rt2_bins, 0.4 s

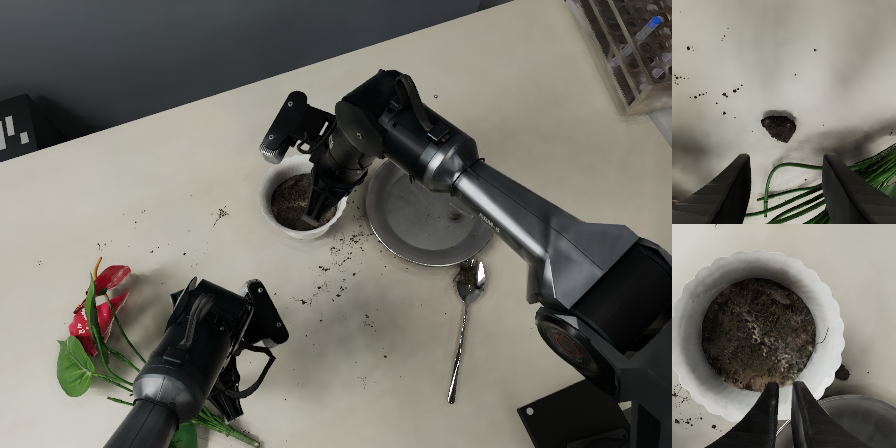R 459 -105 128, 24 13 -96, 67 -74 7, 8. L 302 130 54, 2 28 -96, -99 -13 -5, 41. Camera 155 4 749, 36 -14 -92, -37 -93 0

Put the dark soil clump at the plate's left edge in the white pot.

0 144 92 121 136 119 159 193 128 128 128 128 128 128 149
